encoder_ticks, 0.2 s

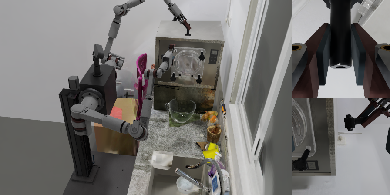R joints 0 71 40 -102 -91 -39 98, 543 102 882, 19 98 0, -1 0 100, 77. L joints 109 -73 -106 -48 12 -72 -26, 624 345 950, 68 -18 -71, -25 86 -45, 16. Torso joints 601. Base. Head 24 24. Camera 614 -1531 1631, -12 82 -56, 99 15 0
2050,2854,2498,887,1009,1604,3168,77,3286,1213,843,1503,2185,1225,1751,16,601,0,0,2048,2322,2321

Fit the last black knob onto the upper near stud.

2050,2854,2498,887,1009,1604,3168,78,3261,1256,838,1394,2087,1291,1633,0,601,0,0,2048,2321,2323
